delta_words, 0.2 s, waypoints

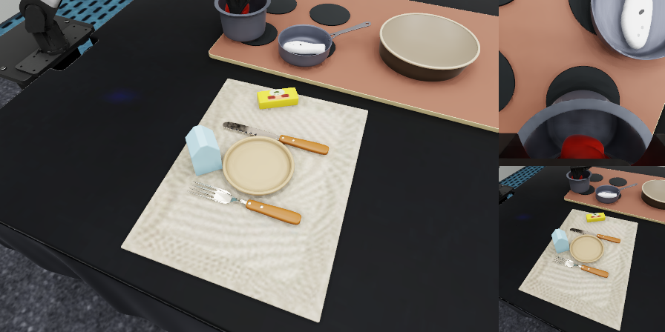R -39 401 739, 14 99 -6, -18 -3 -98, 42. Camera 468, -1 82 58, 100 2 0

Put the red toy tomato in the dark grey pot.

R right 13 up 13 away 1 tipright 6 close 42
